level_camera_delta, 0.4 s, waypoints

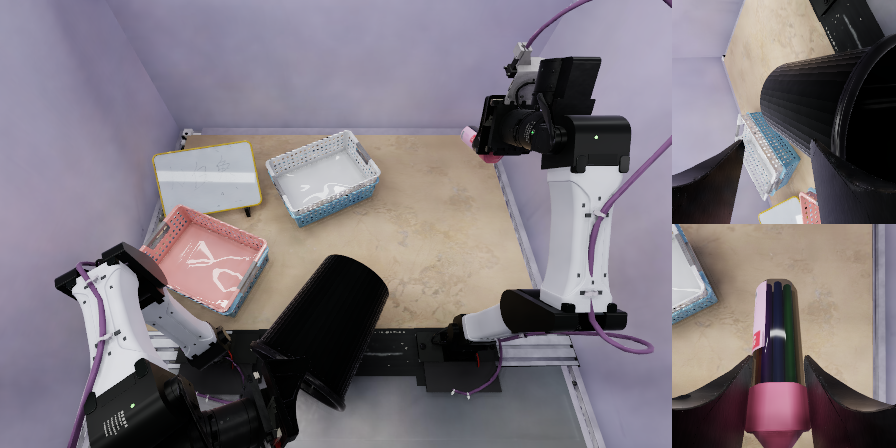R 308 467 452, -2 61 79, 100 0 2, 41. L -55 539 27, 80 52 29, -36 81 -47, 55. Camera 857, 0 87 48, 100 0 0

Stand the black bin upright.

R500500500500500500459 L519556448521540512501
